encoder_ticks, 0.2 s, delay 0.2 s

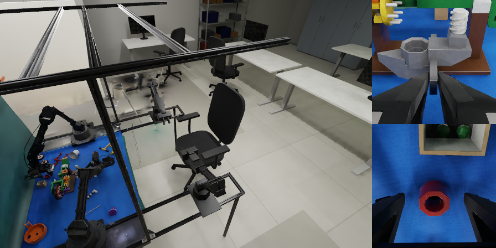R joints -38 26 12 0 50 -31, 264 -136 18, 1 1 -100, 99 -14 1, 57. L joints -24 52 -12 71 91 -131, -6 -18 67, 98 -11 -16, -11 -99 -2, 7. Camera -346 1033 1182, -32 -70 -63, -91 42 0
1616,2341,2183,2043,2622,1699,57,1771,2636,1909,2856,3087,557,7

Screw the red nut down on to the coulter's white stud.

1616,2341,2183,2043,2622,1699,58,1784,2661,1899,2883,3089,533,0
